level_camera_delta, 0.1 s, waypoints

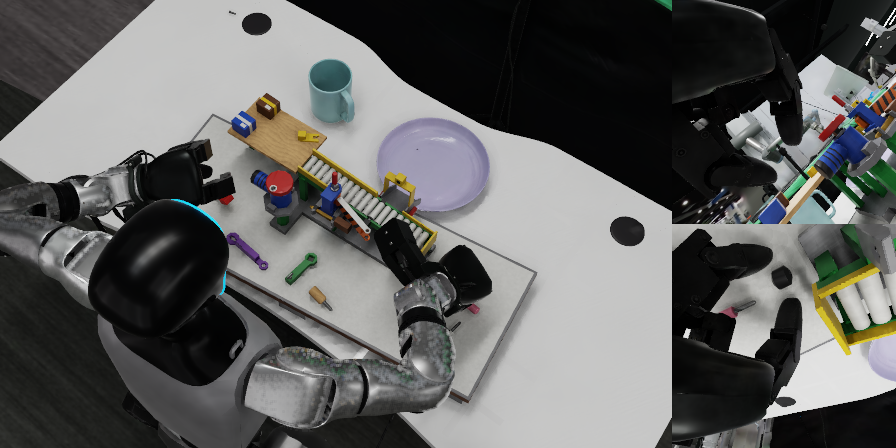R 157 1324 672, -30 92 27, 67 0 74, 33, tips -10 64 132, -9 107 130, -48 45 62. L -178 1201 789, 47 52 71, -88 24 41, 25, tips 5 -72 131, 6 -102 130, -40 -46 63. Camera 1383, 0 86 50, 100 0 0

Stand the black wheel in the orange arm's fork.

R497507500499501500496t500500500i500500500 L500499500500500500497t500500500i500500500
